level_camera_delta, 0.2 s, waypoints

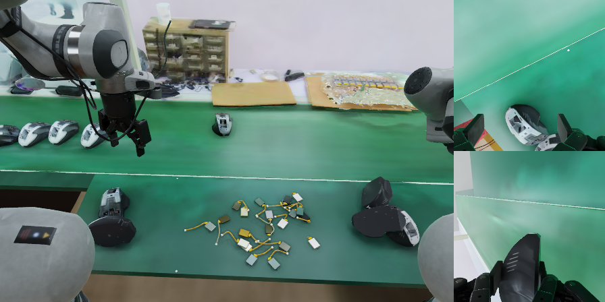R 730 539 622, 82 58 5, -58 82 3, 48. L -265 525 561, -3 98 -18, 88 -6 -48, 89. Camera 647, 0 68 73, 100 0 0

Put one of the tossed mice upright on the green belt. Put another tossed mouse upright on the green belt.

R508524512494494493460 L469512438492452509500
